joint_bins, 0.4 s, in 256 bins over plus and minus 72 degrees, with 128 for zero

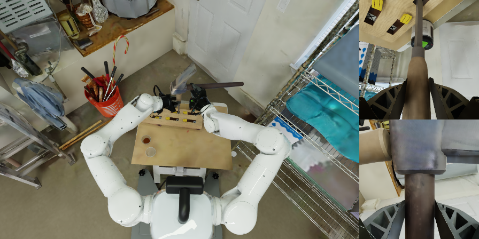R joints 27 -60 -54 -98 43 10 -41, 634 -41 327, 88 46 -4, 12 -14 98, 33. L joints 8 -48 2 -78 102 -25 19, 606 28 215, 48 -68 -55, 81 59 -3, 30. Camera -31 25 1220, 45 -1 -89, 3 -100 2

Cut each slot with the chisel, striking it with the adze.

127 128 128 128 128 127 128 0 128 128 128 128 128 128 128 0
